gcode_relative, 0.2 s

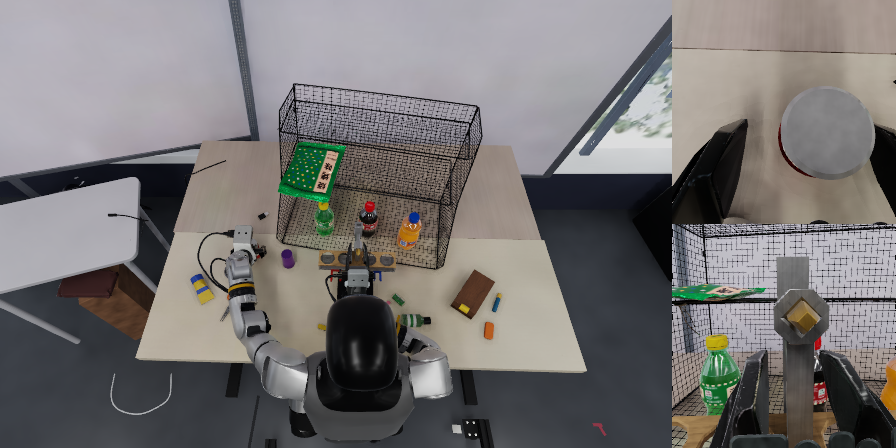R 339 -13 177, 97 -4 23, -4 -100 0, 31. L 419 303 35, 71 -1 -71, -1 -100 1, 67. Camera -150 38 1027, 55 1 -83, 0 -100 -1

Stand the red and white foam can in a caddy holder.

T1 G91 G1 X0.0 Y0.0 Z0.0 A0.0 B0.0 C0.0 S31.8
T2 G91 G1 X0.3 Y-0.4 Z-0.8 A0.0 B0.0 C0.0 S65.9
